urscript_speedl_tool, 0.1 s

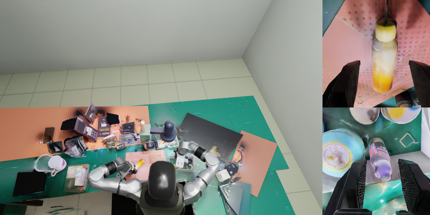R 139 1143 320, -9 99 -11, -98 -7 20, 30. L -160 1142 251, 14 98 14, -71 1 70, 50. Camera 1199, 2 85 53, 100 -2 0

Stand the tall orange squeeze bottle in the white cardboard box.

speedl(in_tool([0.005, 0.001, -0.070, 0.00, 0.00, 0.00]), a=5) # right
rq_move(163) # right
speedl(in_tool([0.000, 0.000, 0.000, 0.00, 0.00, 0.00]), a=5) # left
rq_move(100) # left
